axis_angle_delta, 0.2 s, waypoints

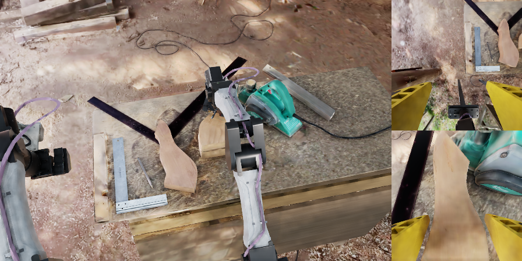R 574 -286 70, 41 -31 -86, -56 -83 3, 94. L 279 272 298, 45 -2 -89, 0 -100 3, 94. Camera -249 -9 1003, 62 -12 -77, -20 -98 0

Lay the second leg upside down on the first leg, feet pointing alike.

right position: 0.4 0.1 1.0; rotation: 0.17 -0.99 0.00 1.6; gripper: 9.4
left position: 0.0 0.0 0.0; gripper: 9.4
